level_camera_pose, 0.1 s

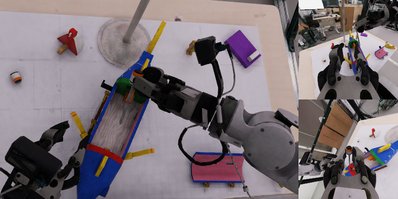R 144 583 211, -85 28 44, 50 70 51, 18. L 37 601 110, 52 11 85, 85 -5 -52, 29. Camera 852, 26 92 28, 96 -27 0
R536646303415528544550570551018 L509650277552511585585495448029

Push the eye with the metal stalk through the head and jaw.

R531644301414520547545574551000 L509650277552511585585495448028
